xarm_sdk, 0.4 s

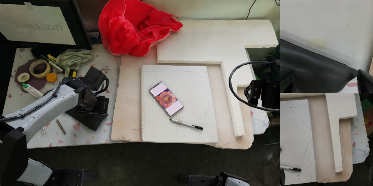R 272 -361 305, 46 -2 -89, -4 -100 0, 98. L 277 178 43, 4 -3 -100, -3 -100 3, 74. Camera 56 -14 805, 37 2 -93, 5 -100 0
right.set_servo_cartesian([271.7, -361.0, 304.5, -180.0, -27.4, -2.1])
right.set_gripper_position(850)
left.set_servo_cartesian([276.7, 178.1, 42.7, 178.2, -2.3, -1.7])
left.set_gripper_position(644)

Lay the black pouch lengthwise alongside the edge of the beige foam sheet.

right.set_servo_cartesian([271.8, -361.0, 304.6, -180.0, -27.5, -2.1])
left.set_servo_cartesian([275.0, 195.9, 59.4, 178.7, -1.3, 12.5])
left.set_gripper_position(850)
